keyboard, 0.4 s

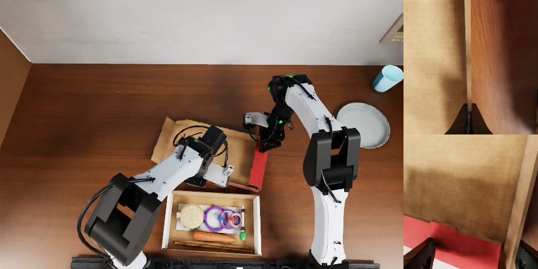R 196 817 348, -27 91 -31, 14 35 93, 65. L -23 825 241, -3 100 8, -26 7 -96, 3. Camera 868, -1 91 42, 100 1 0

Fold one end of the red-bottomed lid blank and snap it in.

R> a4 f5 i1 l4 x1 L> x3
